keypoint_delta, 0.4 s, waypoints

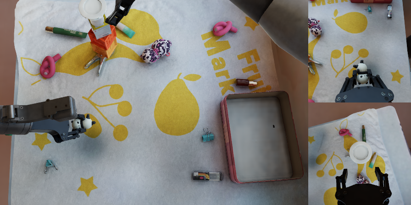R -77 587 380, -52 85 9, 17 0 99, 72. L -164 716 132, 63 77 10, 17 -1 -99, 28. Camera 846, 2 97 25, 100 -2 0

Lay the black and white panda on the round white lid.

R544551493499500494501501503 L487427608499502521494501505
